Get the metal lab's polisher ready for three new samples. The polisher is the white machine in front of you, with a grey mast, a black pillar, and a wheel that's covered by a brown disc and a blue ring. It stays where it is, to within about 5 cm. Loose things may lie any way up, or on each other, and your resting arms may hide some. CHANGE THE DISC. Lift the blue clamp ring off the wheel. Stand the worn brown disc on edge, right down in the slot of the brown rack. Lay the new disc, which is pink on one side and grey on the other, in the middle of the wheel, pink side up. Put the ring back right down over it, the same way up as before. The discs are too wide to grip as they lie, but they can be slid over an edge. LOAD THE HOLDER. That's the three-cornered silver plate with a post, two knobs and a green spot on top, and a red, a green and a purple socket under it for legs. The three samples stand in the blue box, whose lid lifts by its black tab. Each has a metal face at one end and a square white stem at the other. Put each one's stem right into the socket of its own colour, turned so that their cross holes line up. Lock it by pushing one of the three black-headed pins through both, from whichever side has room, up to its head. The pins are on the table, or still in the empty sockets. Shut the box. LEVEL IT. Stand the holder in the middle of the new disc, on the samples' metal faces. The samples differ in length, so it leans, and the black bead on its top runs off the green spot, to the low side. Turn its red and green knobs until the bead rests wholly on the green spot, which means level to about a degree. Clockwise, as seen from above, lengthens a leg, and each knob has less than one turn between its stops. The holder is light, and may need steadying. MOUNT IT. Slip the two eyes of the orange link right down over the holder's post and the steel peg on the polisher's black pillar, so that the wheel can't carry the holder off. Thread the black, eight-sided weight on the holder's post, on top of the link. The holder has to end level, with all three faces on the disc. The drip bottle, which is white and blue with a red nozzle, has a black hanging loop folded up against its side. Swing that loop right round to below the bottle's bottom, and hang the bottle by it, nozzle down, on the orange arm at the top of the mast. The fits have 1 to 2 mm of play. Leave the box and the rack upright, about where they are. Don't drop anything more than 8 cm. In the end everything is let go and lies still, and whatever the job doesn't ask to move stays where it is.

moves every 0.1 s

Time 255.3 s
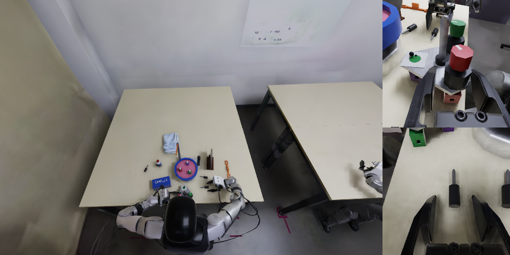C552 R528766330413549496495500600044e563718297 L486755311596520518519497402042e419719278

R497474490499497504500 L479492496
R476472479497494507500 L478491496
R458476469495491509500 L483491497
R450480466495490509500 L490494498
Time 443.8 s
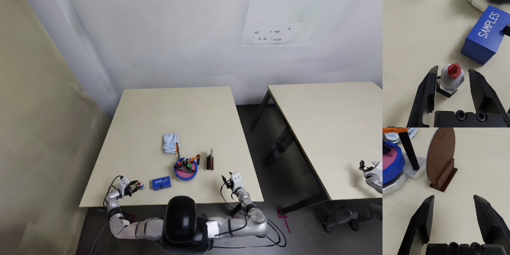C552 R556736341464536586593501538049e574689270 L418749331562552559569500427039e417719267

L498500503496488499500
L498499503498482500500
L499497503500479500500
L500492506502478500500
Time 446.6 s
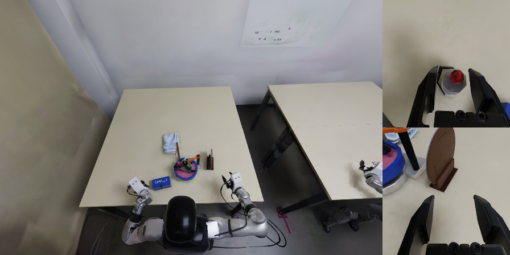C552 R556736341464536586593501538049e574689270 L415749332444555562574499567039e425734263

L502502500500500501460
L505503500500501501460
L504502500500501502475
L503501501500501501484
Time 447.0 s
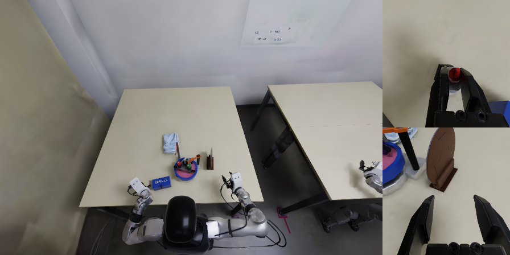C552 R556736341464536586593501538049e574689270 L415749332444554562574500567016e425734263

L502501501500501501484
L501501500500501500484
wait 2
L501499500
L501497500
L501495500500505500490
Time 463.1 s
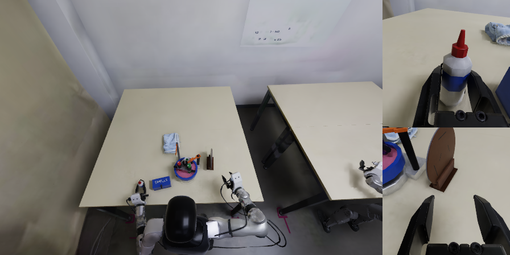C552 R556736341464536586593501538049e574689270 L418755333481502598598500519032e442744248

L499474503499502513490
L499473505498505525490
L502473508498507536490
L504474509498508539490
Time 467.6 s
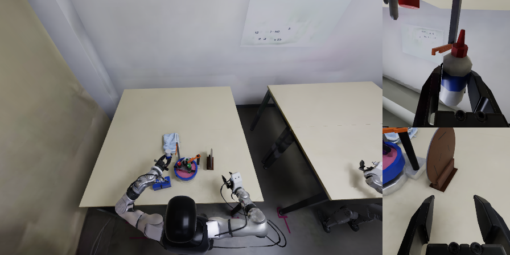C552 R556736341464536586593501538049e574689270 L468707358542523588410502543032e420707289

L497486503504499498490
L498486503504499498490
L498486503504499498490
L497486503504498498490
L497486503504498498490
L498486503504499498490
L498486503504499497490
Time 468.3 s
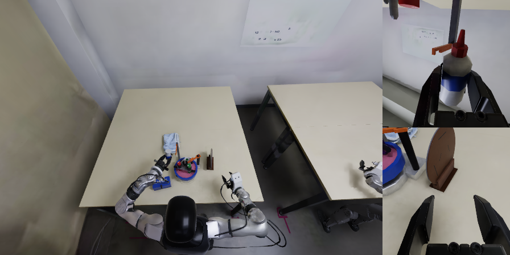C552 R556736341464536586593501538049e574689270 L468707358542523588410502543032e420707289

L498487503504499497490
L498487503504499497490
L497487503504499498490
L497487503504498498490
L497487503504498498490
L497487503504498498490
L498487503503499498490
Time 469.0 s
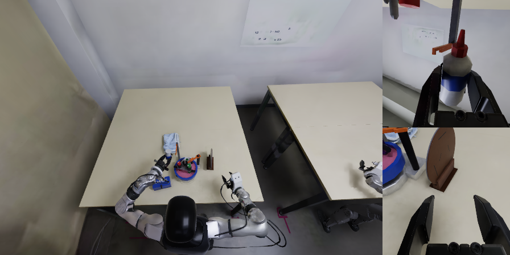C552 R556736341464536586593501538049e574689270 L468707358542523588410501543032e420707289

L498487503503499497490
L498487503503499497490
L498487503504499497490
L498487503504499497490
L498487503504499497490
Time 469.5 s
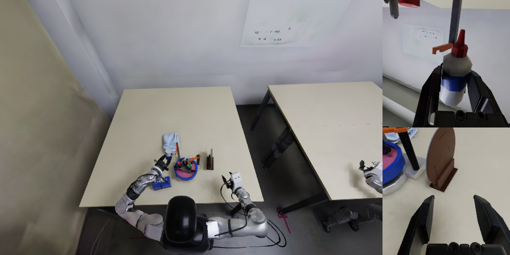C552 R556736341464536586593501538049e574689270 L468707358542523588410501543032e420707289

L497487503503499497490
L497488503503499498490
L498490503503499498490
L498490502503499498490
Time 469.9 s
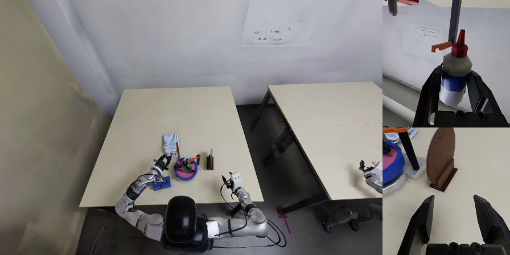C552 R556736341464536586593501538049e574689270 L468706358542522588410502543032e420707289

L499490502503499498490
L498490502503499499490
L498491502
L499491502
L498491502
L499491502
L499492502
L498492502
L499492502
L498492502
L498492502
L499492502
L498492502
L498492502
L499492502
L498492502
L498492502
L498492502
L498492502
L511486503500498500490
L523481504497496502490
L524489502496498502490
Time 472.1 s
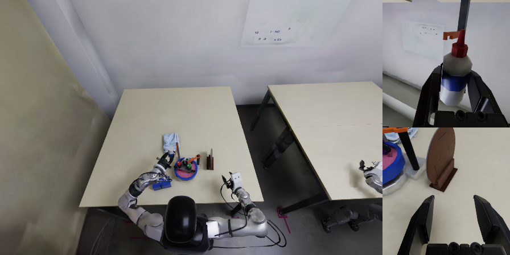C552 R556736341464536586593501538049e574689270 L474701359542521588410500543032e423705294

L512505502495498502490
L501506502498498500490
L501499502
L500495502
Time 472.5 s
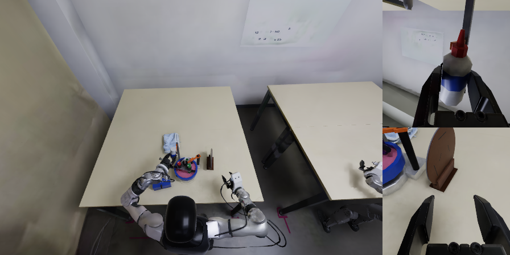C552 R556736341464536586593501538049e574689270 L476704359540526588409500541032e425705297

L500494502
L500494502
L500493501
L500493501
L500493501
L500493502
L500493502
L500493502
L500493501
L500493501
L500493501
L500494501
L500494501
L500494501
L500494501
L500494501
L500494501
L500494501
L500494501
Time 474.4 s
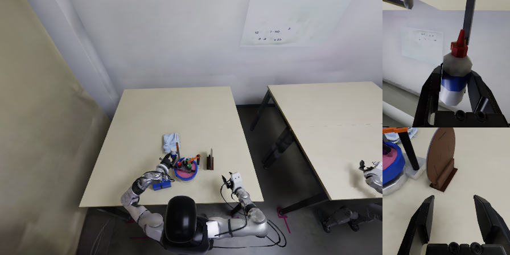C552 R556736341464536586593501538049e574689270 L476703359540526588409500541032e425705297

L499495501
L499496501
L500497500
hold
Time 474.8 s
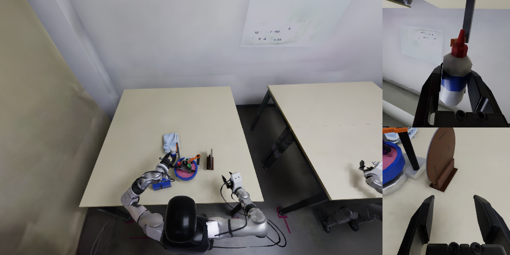C552 R556736341464536586593501538049e574689270 L476702359540525588409501541032e425705297

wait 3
L500503500
L500506500
L501510500
L501511500
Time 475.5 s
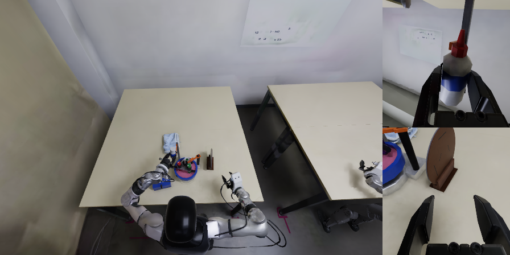C552 R556736341464536586593501538049e574689270 L475704360539525589408501540032e425706297

L499510495
L497509491
L496509489
L496509489500500501490
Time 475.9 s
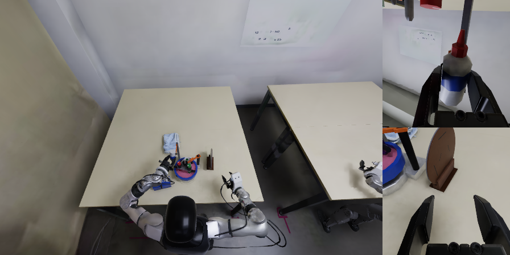C552 R556736341464536586593501538049e574689270 L474707357539524589408501540032e423708294

L494515489500500503490
L493520490500500506490
L493524493501500508490
L495524495501501510490
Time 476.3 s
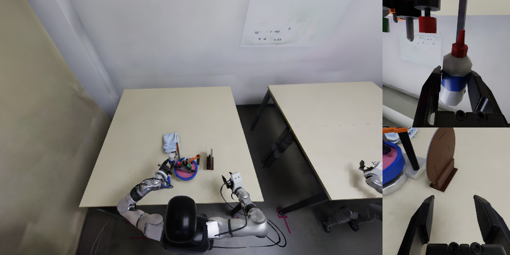C552 R556736341464536586593501538049e574689270 L472714354537527589408496540032e421710290

L494525500501500510490
L494527503500500511490
L495526509500500511490
L496525512500500511490
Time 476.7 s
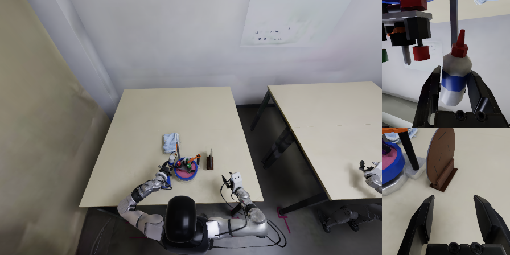C552 R556736341464536586593501538049e574689270 L470721355534530589409486540032e421712289

L498518510500500507490
L496514511500500507490
L497511511500500506490
L498511512499500506490
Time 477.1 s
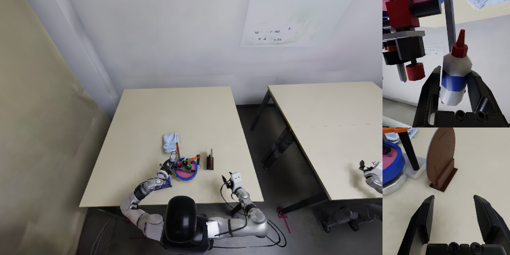C552 R556736341464536586593501538049e574689270 L470726359533532589411480541032e423714292

L498509507499499505490
L498508506499499503490
L499507506e501495503
L500507507e501494504
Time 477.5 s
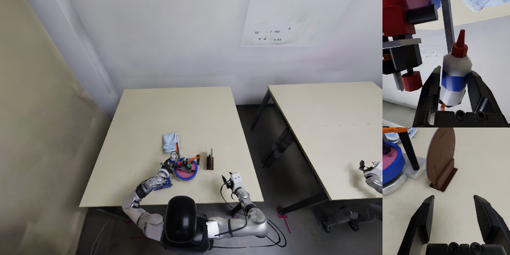C552 R556736341464536586593501538049e574689270 L471727362532533589411478541032e424714294

L501507507
L501508507
L501507506
L499505504
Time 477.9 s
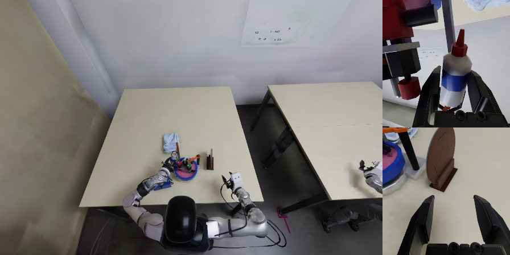C552 R556736341464536586593501538049e574689270 L472728364533533588411478541032e425713295

L498504502e499496500
L497504500e499495500
L498504500
L498504500
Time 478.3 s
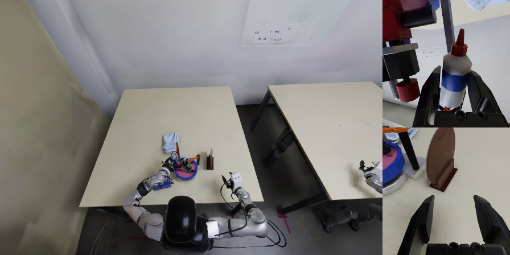C552 R556736341464536586593501538049e574689270 L472728365533533589412477541032e425712295

L498504500
L498503499
L498503499
L498504499
L497504500
L497503500
L498504499
L498504499
L498503499
L498503499
L497504500
L497504500
L497503500
L498504499
L498504499
L498503499
L498504499
L497504500
L497503500
L498504499
L498504499499500501514
L498503499499500501513
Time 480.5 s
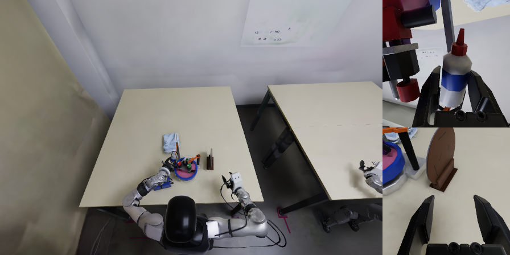C552 R556736341464536586593501538049e574689270 L472728365532533589411478541038e425712295

L498504499499500501511
L498503499
L498503499
L498503499
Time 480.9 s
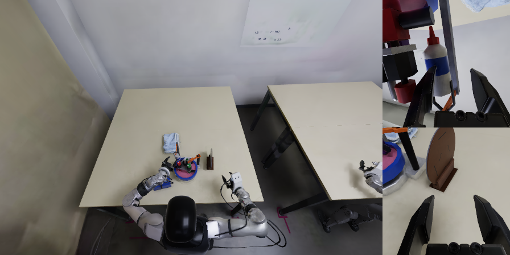C552 R556736341464536586593501538049e574689270 L471728365532533589411478540043e425712295

L499503499
L499503499
L498503498
L498502497
